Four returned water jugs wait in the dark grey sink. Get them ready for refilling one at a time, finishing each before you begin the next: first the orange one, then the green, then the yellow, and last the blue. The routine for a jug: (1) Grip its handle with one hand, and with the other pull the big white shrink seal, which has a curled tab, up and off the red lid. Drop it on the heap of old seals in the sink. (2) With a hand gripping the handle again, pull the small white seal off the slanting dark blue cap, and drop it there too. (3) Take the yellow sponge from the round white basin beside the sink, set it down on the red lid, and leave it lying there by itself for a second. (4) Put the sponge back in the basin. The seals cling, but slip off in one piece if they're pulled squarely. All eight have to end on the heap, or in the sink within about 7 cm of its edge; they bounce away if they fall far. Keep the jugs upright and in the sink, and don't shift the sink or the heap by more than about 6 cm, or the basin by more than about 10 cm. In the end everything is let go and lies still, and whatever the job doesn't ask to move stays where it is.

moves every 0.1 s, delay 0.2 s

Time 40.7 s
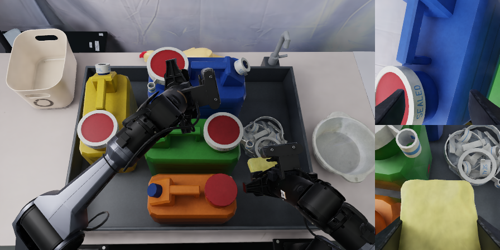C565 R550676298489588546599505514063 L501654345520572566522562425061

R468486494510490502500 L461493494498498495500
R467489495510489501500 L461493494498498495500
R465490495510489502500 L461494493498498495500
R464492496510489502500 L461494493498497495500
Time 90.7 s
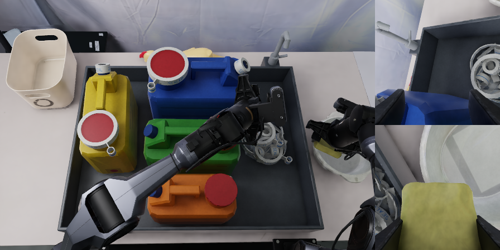C565 R600696326506599515587502451063 L544664342548564560521558422061

R485488504506497497500 L469491498491491487500
R482486505507497497500 L467491499489490487500
R480485505507497496500 L465491499488489487500
R484487504506498497500 L472492500490491490500
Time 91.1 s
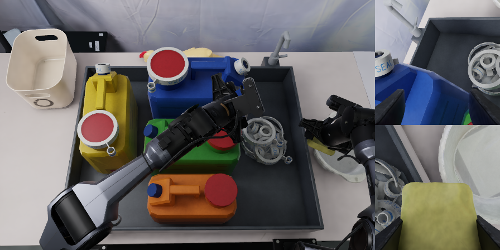C565 R595693327508598521589503454063 L533661341550564558536546419061

R482486505507497497500 L471493498490489489500
R479484505508496497500 L467495494488486488500
R476482506509496496500 L460499490488483485500
R475481506509496496500 L459499487489481484500
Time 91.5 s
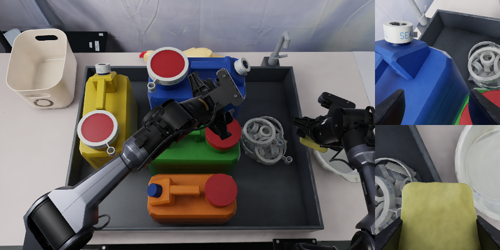C565 R588689328509596527590503457063 L522659341550565557550532419061

R484487504507498497500 L473499491494487488500
R486487504507498498500 L474500492496488488500
R484485505508497498500 L470503491496487488500
R485486504507497498500 L470503491496487488500
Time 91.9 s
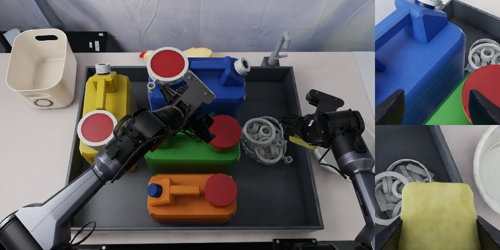C565 R580685330510594534592504461063 L510659337548566558567516427061

R483485505508496498500 L467502495496488489500
R482483505508496498500 L464502499496488491500
R480481506509496498500 L460504501495488491500
R479480506510496498500 L460501505495489492500
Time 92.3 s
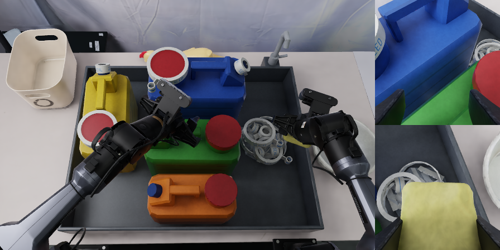C565 R575682330510592539593504465063 L499661334546564561578505437061

R477478506511496498500 L460498508495492493500
R477477506511495498500 L460495510495494495500
R474475506512495498500 L460496511495494495500
R472473506512494498500 L461496512496494494500
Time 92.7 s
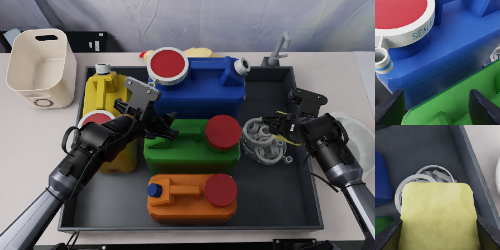C565 R567678331510588546595505470063 L484661336543565563585494448061

R470472506512494499500 L462494514498493494500
R468472504512494499500 L462496515498490495500
R466473503512494498500 L462500515497488496500
R467474501512494498500 L462503516497486496500
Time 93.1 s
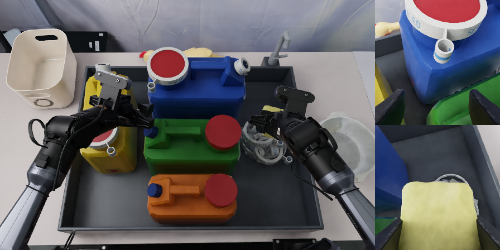C565 R558672332508583555597506477063 L470661341541566563589486456061

R466478499511493498500 L463503516493486497500
R463482497510493497500 L463503518489485498500
R467486496508493497500 L467504516488487499500
R466490495507494496500 L469508514486487501500
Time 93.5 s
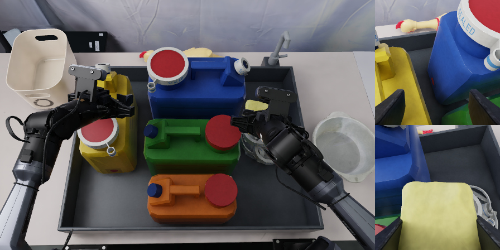C565 R545665332504576565599507486063 L458660346534567566594482471061

R467495495506495495500 L473512512485487502500
R472497496505496495500 L478512510486489501500
R477499496505497496500 L482514509486489501500
R481500496504498497500 L486515508487490501500
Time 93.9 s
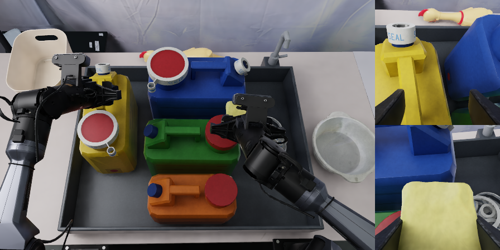C565 R533663329500571571600505495063 L448661350525576560597479487061

R485501497504499497500 L488515508488491501500
R489501498503499497500 L491513506491493501500
R494503500502500498500 L493510504494495501500
R498505501 L496507502496497501500
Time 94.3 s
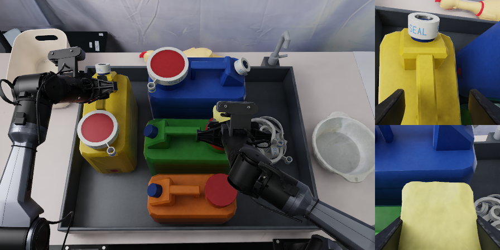C565 R526664327499568573600503498063 L444664353519584552598478500061

R500507501 L497505502497498501500
R500508501 L497505502497498501500
R499509501 L497505503
R498509502 L497505503
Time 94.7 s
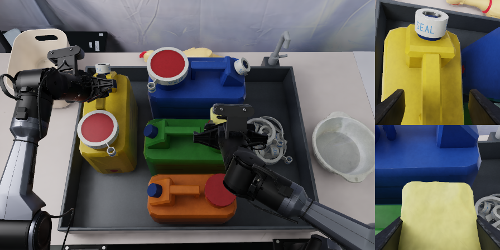C565 R525665327500568573600502498063 L443665353517586549598479503061

R498506502 L498504502
R498503502 L499503501
R498501501 L499503501
L499503501
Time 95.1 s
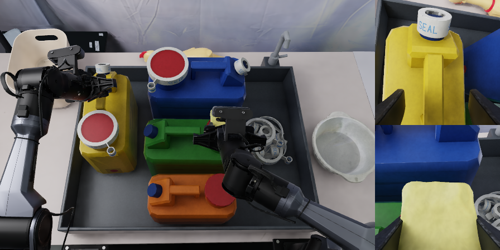C565 R525668327501568573600502497063 L443666353516586548598479505061

L499502501
hold
hold
hold
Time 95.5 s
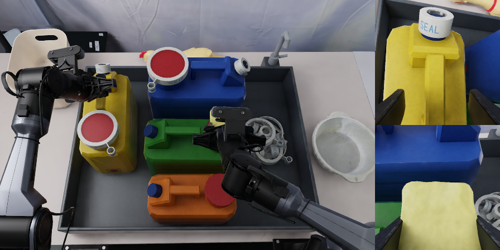C565 R525668327501568573600502497063 L442667354516587547598479505061

hold
hold
hold
R500500500500500499534
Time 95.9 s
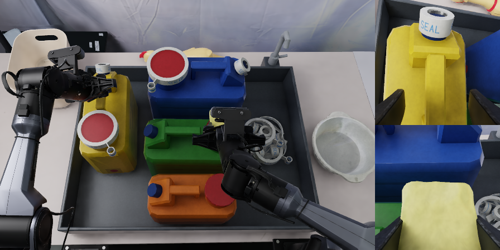C565 R525668327501567574600501498063 L442667354516587547598479505061

R501500500500500499534
R501500500500500500521
hold
hold
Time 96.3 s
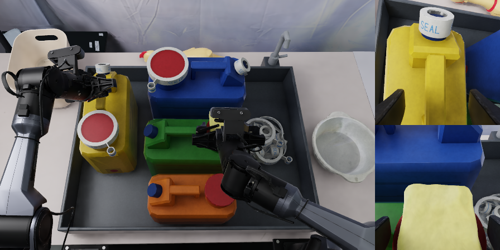C565 R524668327501567574600501498094 L442667354516587547598479505061

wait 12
R500499500500500500495
R500499500500500500495
R500499500500500500492
R500499500500500500492
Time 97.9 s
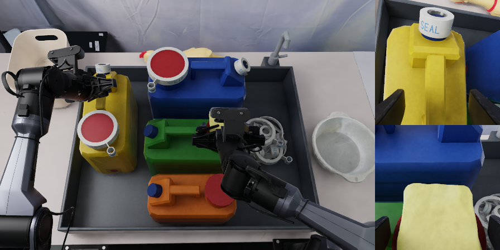C565 R524668327501567574600501498093 L442667354516587547598479505061

R500499500500500500492
R500499500500500500492
R500499500500500500492
R500499500500500500492
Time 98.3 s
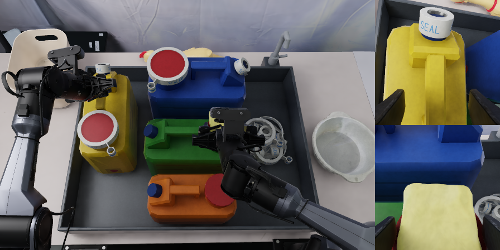C565 R524668327501567574600501498081 L442667354516587547598479505061

R500500500500500500492
R500500500500500500492
R500499500500500500492
R500500500500500500492
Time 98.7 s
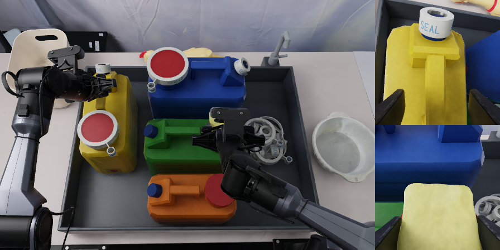C565 R524668327501567574600501498069 L442667354516587547598479505061

R500500500500500500492
R500500500500500500492
R500499500500500500492
R500499500500500500495
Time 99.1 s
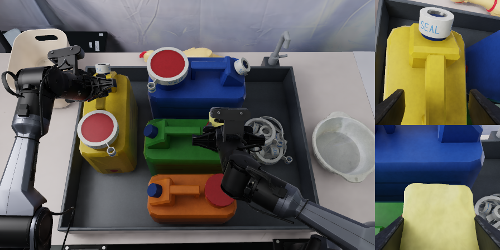C565 R524668327501567574600501498062 L442667354516587547598479505061

R500500500500500500495
R501490500500500500506
R503481500
R514479500498502501500
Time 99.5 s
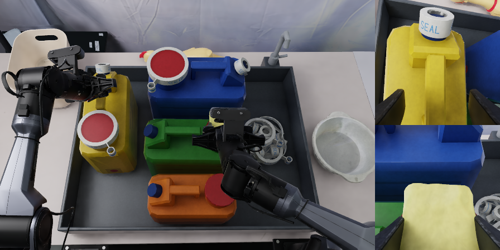C565 R524668327501567574600500499062 L442667354516587547598479505061

R528483501495505501500
R540491501493508502500
R545497501491508502500
R546504500490508502500
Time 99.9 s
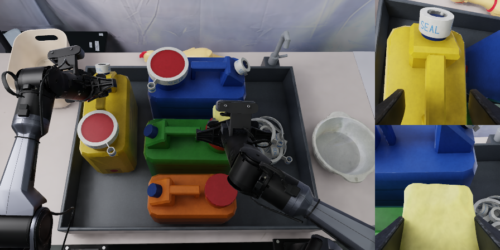C565 R526662328499568573600503499062 L442667354516587547598479505061

R546508500489508502500
R546515498489509501500
R545519497488508501500
R544523496488508501500
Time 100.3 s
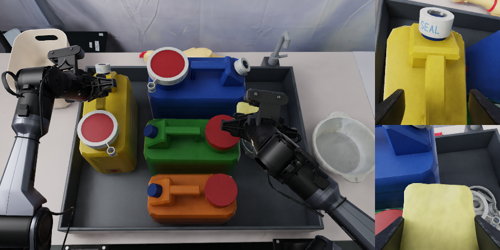C565 R540661329503575566599506489062 L442667354516587547598479505061

R542524496488508501500
R541526496488508501500
R540526496488507502500
R540526495489507502500
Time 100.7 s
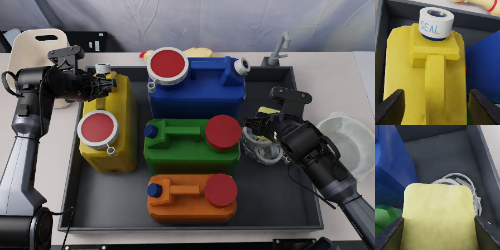C565 R556667328508583554597505478062 L442667354516587547598479505061

R539526496489507502500
R539526496489507502500
R538526497489507502500
R538528497489507503500
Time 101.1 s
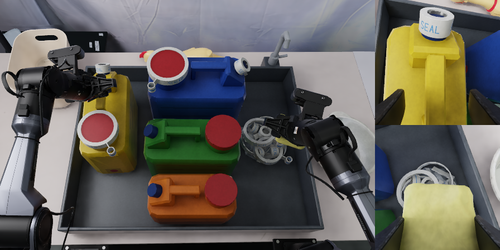C565 R570674327511589544595504469062 L442667354516587547598479505061

R538529496489507503500
R538529496489506503500
R538529496489506504500
R538529496489506504500
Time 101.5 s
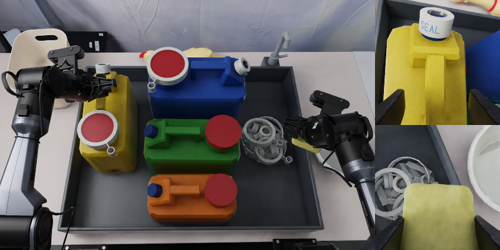C565 R581680326511593534592503462062 L442667354516587547598479505061

R538529495490506504500
R538528495490506504500
R538527495491506504500
R537528496491506505500
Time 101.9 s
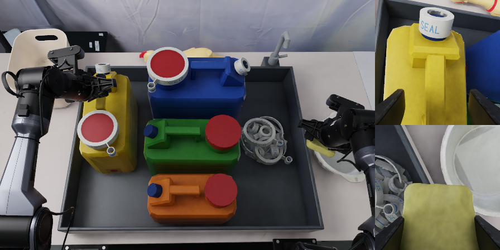C565 R595689325510597521589501455062 L442667354516587547598479505061

R537527496491506505500
R536529496492506505500
R534530495492505505500
R531533495492505505500
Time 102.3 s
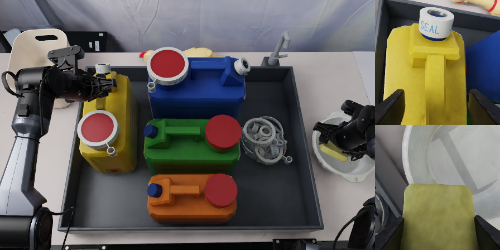C565 R607697323507599510586499449062 L442667354516587547598479505061

R528534496493504505500
R519525498496503504500
R511524500498502503500
R506524501
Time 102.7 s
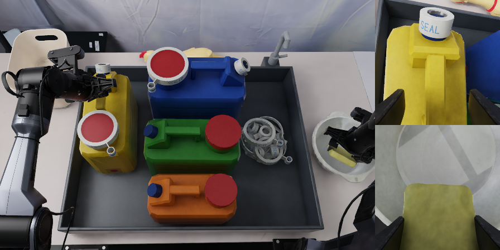C565 R617707321502600501584499445062 L442667354516587547598479505061

R504525502
R503522499
R501520498
R501518497
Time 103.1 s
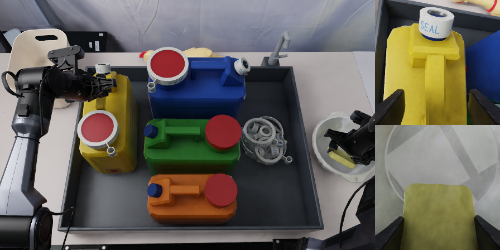C565 R619712322501600501584499445062 L442667354516587547598479505061

R500517497
R500516497
R500515497
R500515497
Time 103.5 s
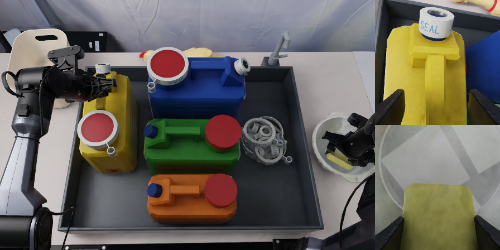C565 R619717322501600501584500445062 L442667354516587547598479505061

R500515497
R500513497
R500510497
R500507496
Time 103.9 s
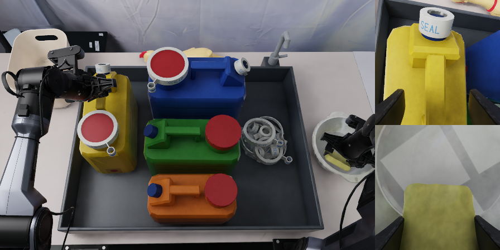C565 R619720322501600501584500445062 L442667354516587547598479505061

R500506496
R499507496
R499506497
R500503498
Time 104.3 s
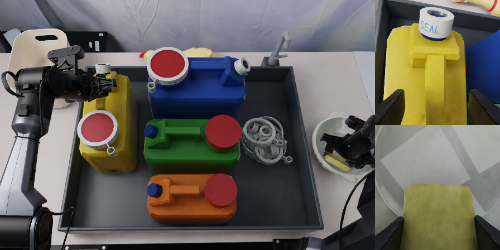C565 R619721322501600501583500445062 L442667354516587547598479505061

hold
hold
hold
hold
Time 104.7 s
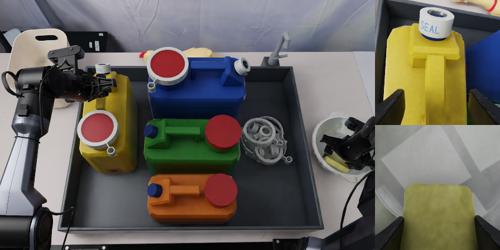C565 R619722322500600500583500444062 L442667354516587547598479505061

R500500500500500500528
R500500500500500500528
R500500500500500500517
hold
hold
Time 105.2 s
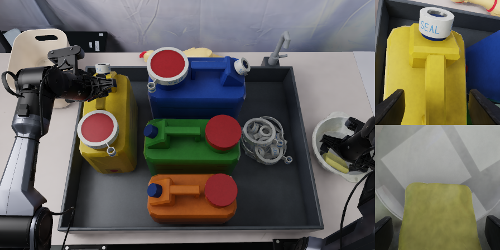C565 R619722322500600500583500444089 L442667354516587547598479505061

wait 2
R500493500
R500486500
R499479500
R500473500
R499471501501500499500
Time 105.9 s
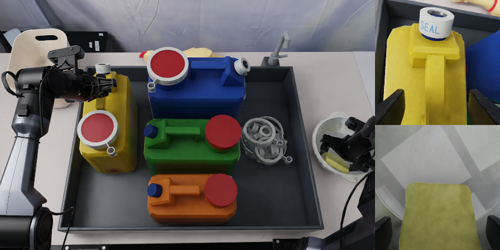C565 R619721322500600500583500444090 L442667354516587547598479505061

R498470502
R491463508504498494500
R483457515507496490500
R471453523511493487500
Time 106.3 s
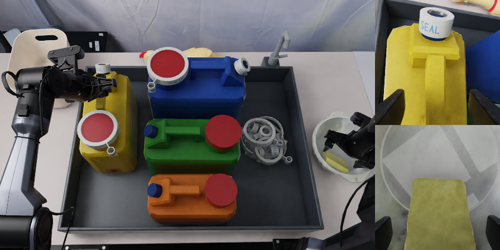C565 R619713322501600501583500444090 L442667354516587547598479505061

R464452527512490487500
R460453528514488487500
R458454528514488488500
R457454528516488489500
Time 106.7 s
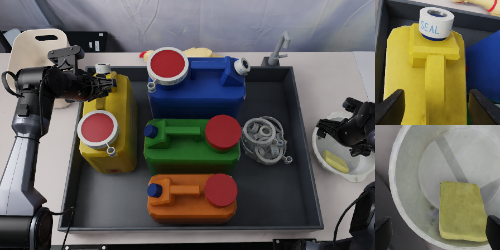C565 R610700329512599513587496451090 L442667354516587547598479505061

R456454529518488489500
R453455527519488491500
R451455525519488492500
R454460520517489494500
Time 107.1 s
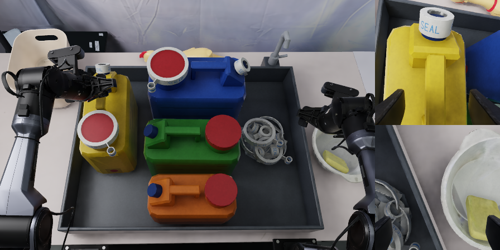C565 R595688337519594530593492464090 L442667354516587547598479505061

R458464517515490496500
R463468514514491497500
R462470512513491498500
R460471510513491498500
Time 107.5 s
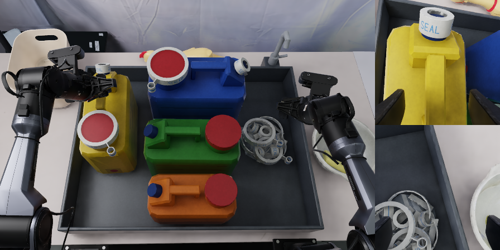C565 R580678343520587546596492475090 L442667354516587547598479505061

R460471509513491499500
R459472507513491499500
R458473506513490500500
R458474505512490500500
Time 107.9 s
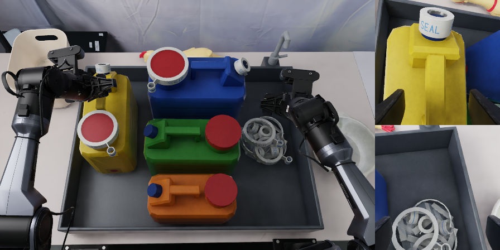C565 R568672345516581556598492484090 L442667354516587547598479505061

R457475503512490501500
R456475501512490502500
R457477500511490502500
R456478498510490502500
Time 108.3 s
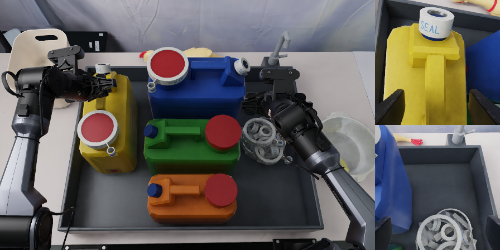C565 R554668346509575565600493494090 L442667354516587547598479505061

R455478496510490503500
R455480495509490503500
R455483493509490503500
R455485492508489503500
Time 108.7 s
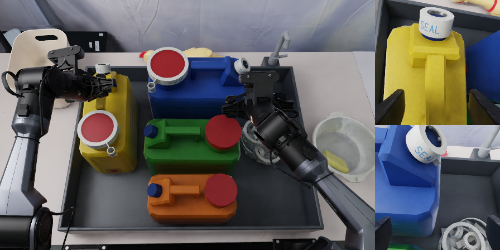C565 R540664345500570571600495504090 L442667354516587547598479505061

R455487492508489502500
R455489490507489502500
R454491488506490502500
R456491488506490503500
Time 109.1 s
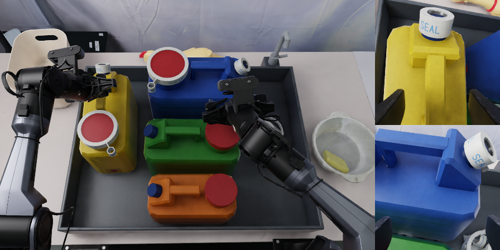C565 R528661342491566575599497514090 L442667354516587547598479505061

R456492486506490503500
R455492484506489503500
R456493484505489503500
R456493482505489503500
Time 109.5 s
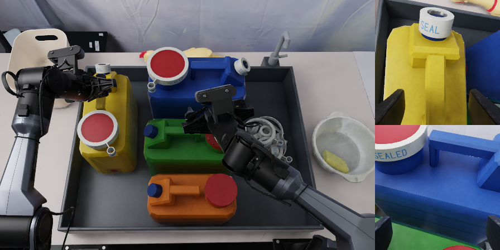C565 R513661337481562576596498526090 L442667354516587547598479505061

R456494481505489503500
R458494480505490503500
R458495479504489503500
R458496477504489503500
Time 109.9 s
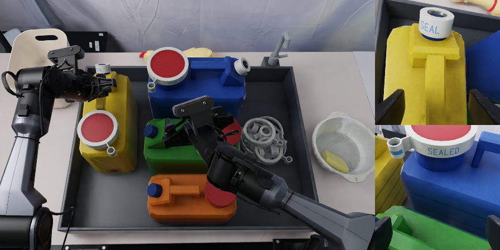C565 R502661331472559576593498536090 L442667354516587547598479505061

R459497477504489503500
R459498475504490504500
R460498474504490504500
R461498474503490503500
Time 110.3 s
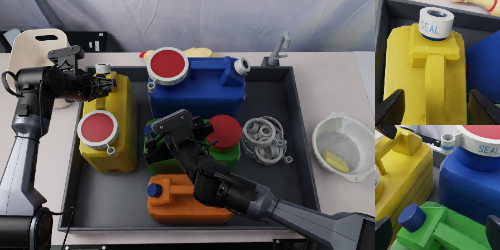C565 R488662323461557573588499547090 L442667354516587547598479505061

R461499474503490503500
R463499474503490503500
R466500476503491503500
R473498481503493503500
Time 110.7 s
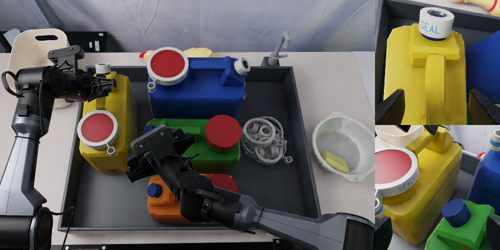C565 R476665315453555569583500556090 L442667354516587547598479505061

R477498485503494503500
R480498488502495502500
R482497490502496502500
R484497491502496502500
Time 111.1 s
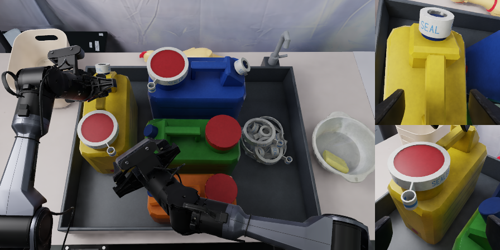C565 R469667309447553566578500562090 L442667354516587547598479505061

R486496492502497502500
R487496492502497502500
R487495492502497502500
R488496492502497502500
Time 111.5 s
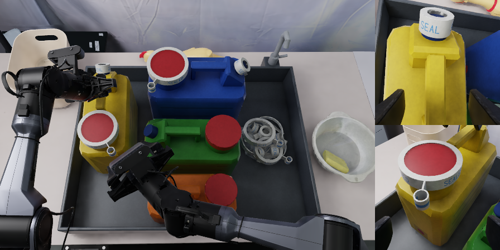C565 R465668308446553565577500564090 L442667354516587547598479505061

R488495493502497502500
R491495494502498502500
R493494496502498502500
R495493496501499502500
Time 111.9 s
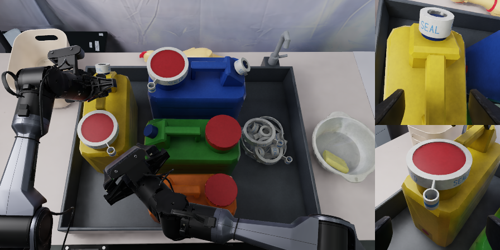C565 R463669306445552565576499565090 L442667354516587547598479505061

R495493497
R495493497
R496494497
R497496497
